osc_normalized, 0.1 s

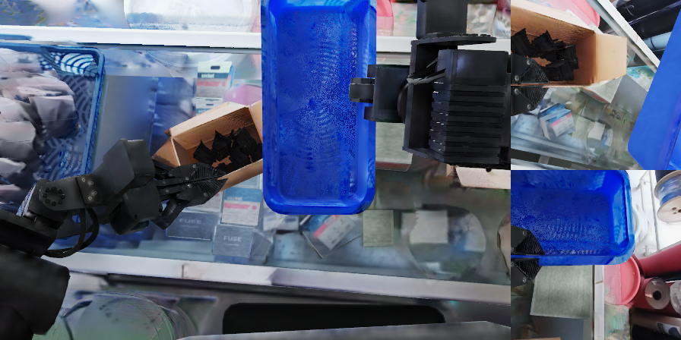R 392 -43 187, 36 26 -90, 3 -96 -26, 2. L 306 161 64, 29 -65 -70, -92 -40 0, 2. Camera 152 -4 860, 21 13 -97, 3 -99 -13

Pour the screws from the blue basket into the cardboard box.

[-0.012, -0.008, -0.030, -0.013, 0.056, -0.006, 1.00, 0.000, 0.000, 0.000, 0.000, 0.000, 0.000, 1.00]
